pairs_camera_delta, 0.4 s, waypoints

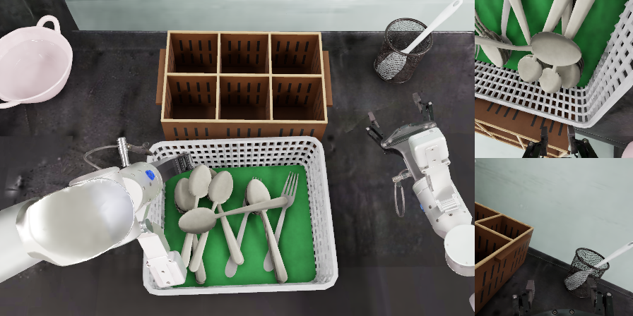R 264 -78 852, -24 -84 49, 90 -38 -20, 70. L -102 6 824, 19 -19 96, -94 25 24, 28. Camera 873, -1 -41 -91

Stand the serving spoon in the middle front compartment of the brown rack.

L: position x=+17 y=+11 z=-4 rotation rx=-2.3 ry=-3.9 rz=+17.1 grip=-5
